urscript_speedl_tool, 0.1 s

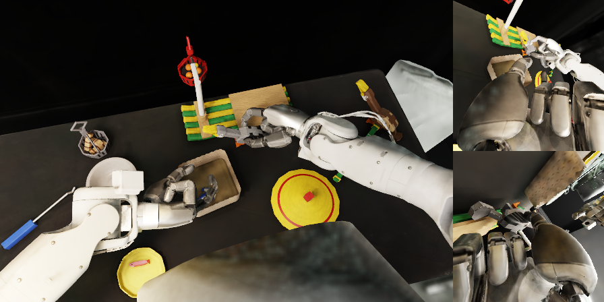R 52 723 379, -73 68 -9, 14 2 -99, 27, tips -54 -73 200, -52 -110 200, -28 -75 100, -8 -78 94, 10 -86 82. L -55 622 235, 47 14 87, 88 0 -47, 35, tips -48 74 196, -47 118 196, -26 77 97, -6 80 93, 13 86 84. Camera 788, 0 91 42, 100 0 0

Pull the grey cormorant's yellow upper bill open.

speedl(in_tool([0.000, 0.000, 0.000, -0.02, 0.02, -0.01]), a=5) # right
rq_move(255) # right
set_thumb([0.000, 0.000, 0.000]) # right
set_index([0.000, 0.000, 0.000]) # right
set_middle([0.000, 0.000, 0.000]) # right
set_ring([0.000, 0.000, 0.000]) # right
set_little([0.000, 0.000, 0.000]) # right
speedl(in_tool([0.000, 0.000, 0.000, 0.00, 0.00, 0.00]), a=5) # left
rq_move(160) # left
set_thumb([0.000, 0.000, 0.000]) # left
set_index([0.000, 0.000, 0.000]) # left
set_middle([0.000, 0.000, 0.000]) # left
set_ring([0.000, 0.000, 0.000]) # left
set_little([0.000, 0.000, 0.000]) # left
